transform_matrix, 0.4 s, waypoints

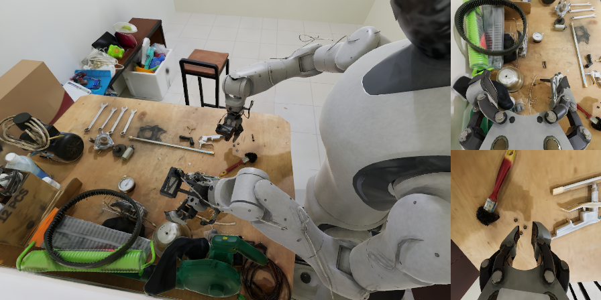R 366 -228 55, 1 41 -91, 94 -31 -13, 24. L 479 137 228, 83 -8 -56, -9 -100 1, 120. Camera 304 355 812, 9 -57 -82, -99 -15 0
right matrix: 0.341 0.940 0.007 0.366 0.856 -0.314 0.411 -0.228 0.389 -0.134 -0.911 0.055; gripper: 0.024
left matrix: 0.558 -0.087 0.825 0.479 -0.044 -0.996 -0.075 0.137 0.829 0.005 -0.560 0.228; gripper: 0.120

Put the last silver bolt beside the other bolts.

right matrix: -0.111 0.993 -0.033 0.274 0.958 0.116 0.262 -0.312 0.264 -0.003 -0.964 0.055
left gripper: 0.121
